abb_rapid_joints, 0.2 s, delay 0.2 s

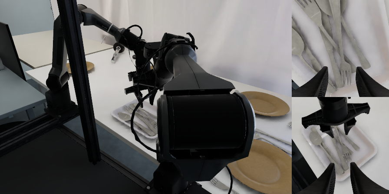R joints 42 43 -35 15 49 -17, 130 -127 221, 40 53 -75, 81 -59 2, 20. L joints -58 105 -72 -11 54 -115, 204 -14 83, -1 -13 -99, 90 -43 4, 38. Camera -320 -487 510, 65 58 -49, 67 -74 0
T_ROB_R: MoveAbsJ [41.5,43.0,-35.0,15.1,49.4,-17.5], vmax, fine, tool0;
T_ROB_R: g_MoveTo 20.1;
T_ROB_L: MoveAbsJ [-58.1,105.5,-72.0,-10.5,54.4,-115.2], vmax, fine, tool0;
T_ROB_L: g_MoveTo 37.8;

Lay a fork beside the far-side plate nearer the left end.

T_ROB_R: MoveAbsJ [43.8,39.8,-34.3,15.3,51.6,-16.2], vmax, fine, tool0;
T_ROB_R: g_MoveTo 20.4;
T_ROB_L: g_MoveTo 38.1;
